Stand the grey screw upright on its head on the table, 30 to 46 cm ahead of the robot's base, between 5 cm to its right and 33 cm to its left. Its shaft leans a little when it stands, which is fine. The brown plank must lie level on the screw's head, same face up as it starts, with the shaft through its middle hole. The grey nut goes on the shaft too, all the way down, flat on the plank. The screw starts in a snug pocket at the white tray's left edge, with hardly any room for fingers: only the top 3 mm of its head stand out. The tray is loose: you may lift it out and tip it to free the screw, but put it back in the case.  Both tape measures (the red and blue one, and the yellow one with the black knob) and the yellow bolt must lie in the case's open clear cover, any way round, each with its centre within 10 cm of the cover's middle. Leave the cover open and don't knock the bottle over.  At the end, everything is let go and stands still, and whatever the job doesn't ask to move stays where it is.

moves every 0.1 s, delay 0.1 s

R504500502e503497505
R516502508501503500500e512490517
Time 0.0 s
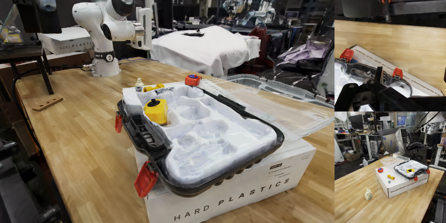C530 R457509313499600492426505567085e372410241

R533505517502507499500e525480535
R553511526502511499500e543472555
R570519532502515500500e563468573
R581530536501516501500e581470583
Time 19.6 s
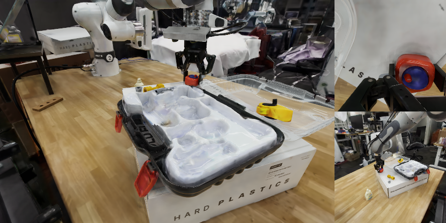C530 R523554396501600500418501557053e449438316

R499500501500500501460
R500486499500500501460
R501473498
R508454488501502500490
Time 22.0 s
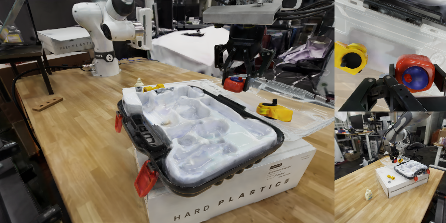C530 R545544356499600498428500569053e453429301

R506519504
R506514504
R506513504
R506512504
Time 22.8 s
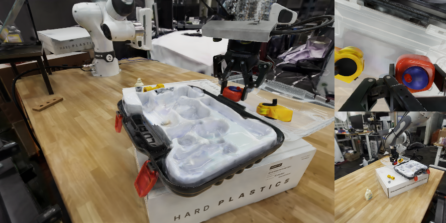C530 R546550356499600498428500569053e455432301

R506508504
R506505504
R506504504
R505504504
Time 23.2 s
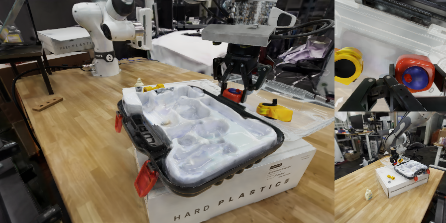C530 R546552357499600499428500569053e455433302

R503504503
R502502502
R501501502
hold
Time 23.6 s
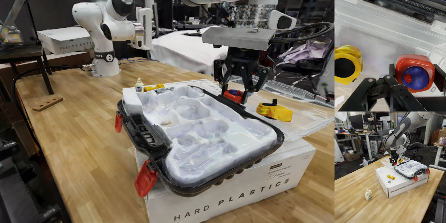C530 R547553357500600500428500569053e456433302

hold
hold
hold
hold
hold
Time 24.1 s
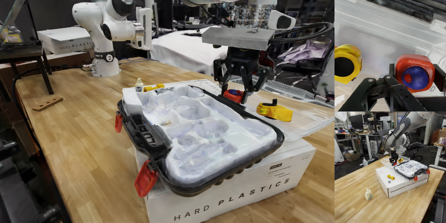C530 R547553357500600500428500569053e456433302

hold
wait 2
R500500500500500501515
R500500500500500501515
R499500499500500501515
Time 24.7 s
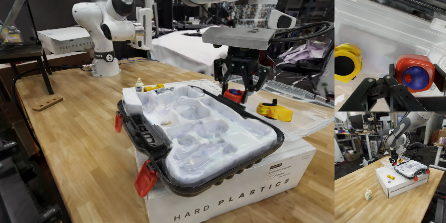C530 R547553358501600500428500569053e456433302

R499500499499500501510
R499488499
R499475499
R494455501500500500495
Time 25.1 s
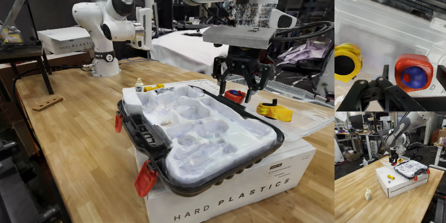C530 R547552358500600500428500569068e455433302

R487439502500500500495
R472445506500502500477
R459458510500503500481
R449474511499504500482
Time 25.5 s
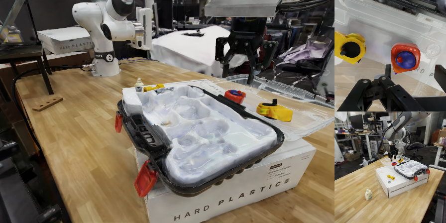C530 R546538360500600501428500569058e452428301

R442488510499506500490
R440494509499507500500
R442495508500507499500
R444495508500507499500
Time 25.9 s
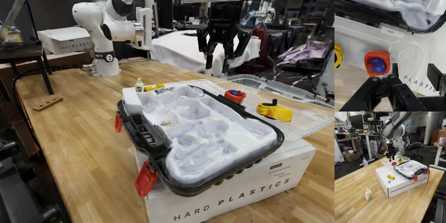C530 R532534366499600500429499571044e444422301

R444494508500507498500
R444494508500507498500
R458494503500506498500
R459494503500505498500
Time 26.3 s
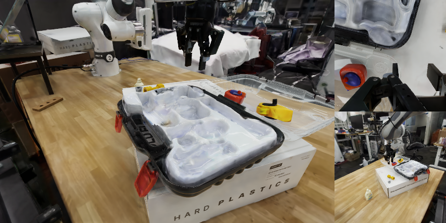C530 R518534371498600499433499574044e438417301

R460495503501506497500
R459496504501506497500
R464496502500505497500
R467496501500504497500
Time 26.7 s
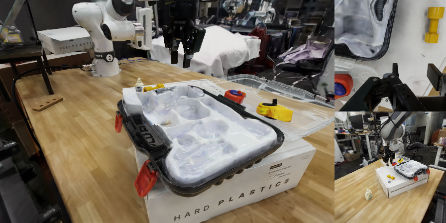C530 R508533374498600500435499576044e433414300

R472496499500504497500
R475496498500504497500
R478497498500504497500
R481497497500504497500
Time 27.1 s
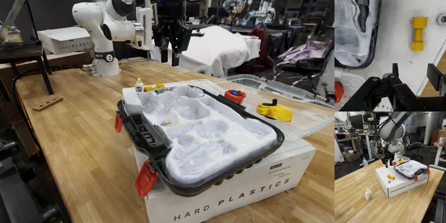C530 R501532376498600500436499577044e430413299

R484497496500503497500
R485497496500503497500
R485498496500503497500
R485498497500503497500
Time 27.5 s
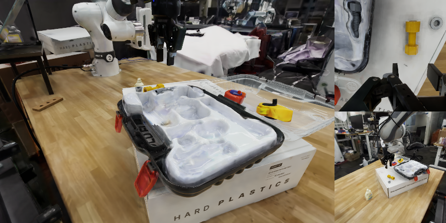C530 R498532377498600499437499578044e428412299

R485498497500503497500
R488498496500503497500
R491497495500502497500
R493497494500502497500
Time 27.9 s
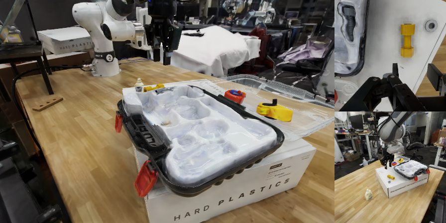C530 R496532378498600499438499578044e427411299

R494498493500502497500
R493498493500502497500
R493498493500502497500
R494498494500502497500
R496498495
